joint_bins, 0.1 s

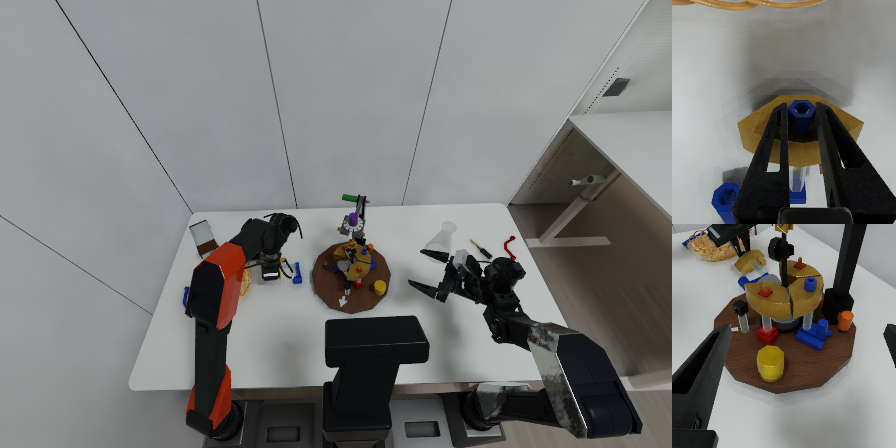R joints 2 80 -23 -49 57 -9, 279 -184 189, 51 85 -10, 86 -51 2, 91. L joints -23 123 -103 62 19 -121, 380 235 44, 23 23 -95, 96 13 26, 16. Camera -75 21 831, 62 0 -79, -3 -100 -2

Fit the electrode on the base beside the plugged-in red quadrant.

128 128 128 128 128 128 254 128 128 120 135 128 128 0
